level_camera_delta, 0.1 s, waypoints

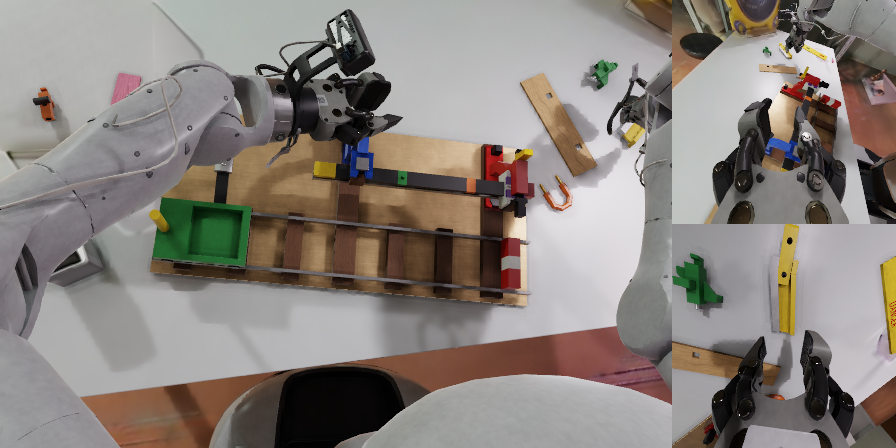R 646 815 390, 35 91 20, 73 -14 -67, 50. L 158 658 319, 93 29 22, 29 -22 -93, 29. Camera 868, 13 96 24, 99 -14 0

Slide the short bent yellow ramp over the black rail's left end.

R498499502500500500501 L500501506501500500501
